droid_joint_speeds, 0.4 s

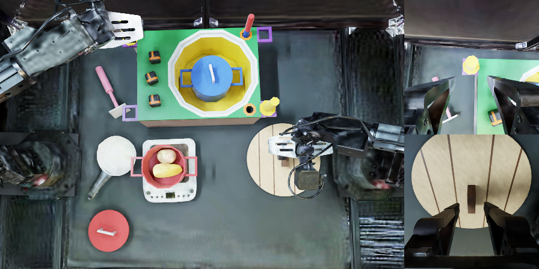R joints -19 -10 46 16 59 -117, 31 -231 71, -25 0 -97, -1 -100 0, 35. L joints 38 -3 8 25 69 -63, 305 202 235, 49 1 -87, 6 -100 2, 43. Camera -1 0 851, 11 1 -99, 0 -100 -1

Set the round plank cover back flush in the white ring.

[0.05, 0.15, 0.07, 0.05, -0.19, -0.18, 0.44, 0.00, 0.00, 0.00, 0.00, 0.00, 0.00, 0.27]
